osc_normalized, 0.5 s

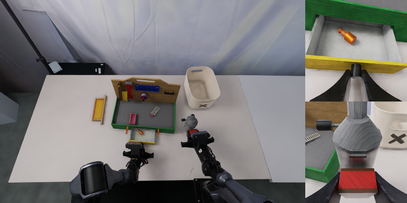R 269 -234 137, 86 13 -50, 14 -99 -1, 40. L 225 40 32, 75 -19 -64, -11 -98 16, 15. Camera -7 -1 988, 48 -3 -88, -2 -100 2

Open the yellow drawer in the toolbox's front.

[0.000, 0.000, 0.000, 0.000, 0.000, 0.000, 1.00, -0.122, 0.013, 0.000, -0.008, 0.003, 0.001, 1.00]
